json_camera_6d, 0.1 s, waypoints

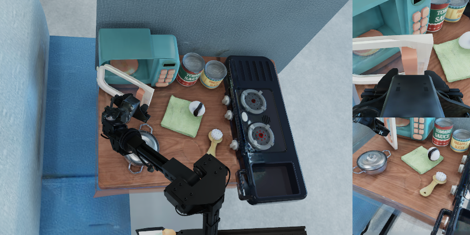R -104 -36 891, 24 -34 91, 84 54 -2, 35. Camera 886, 22 -40 -89
{"arm": {"position": [-0.104, -0.036, 0.891], "rotation": [0.484, -0.773, -0.411, 0.843, 0.538, -0.020], "gripper": 0.035}}

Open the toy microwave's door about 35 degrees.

{"arm": {"position": [-0.103, -0.036, 0.891], "rotation": [0.458, -0.789, -0.409, 0.859, 0.511, -0.025], "gripper": 0.036}}
